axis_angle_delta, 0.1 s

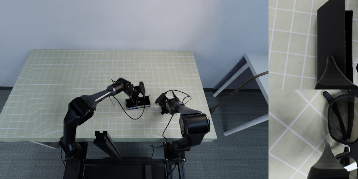R 273 -287 22, 30 -9 -95, 66 -70 27, 44. L 303 -76 86, 6 -36 -93, -99 -15 0, 35. Camera -122 -40 957, 50 -2 -87, 0 -100 2

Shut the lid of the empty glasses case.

right position: 0.2 0.1 0.6; rotation: 0.33 -0.80 0.50 1.0; gripper: 5.0
left position: -2.5 -0.2 -1.2; rotation: 0.78 -0.61 0.17 2.6; gripper: 5.8
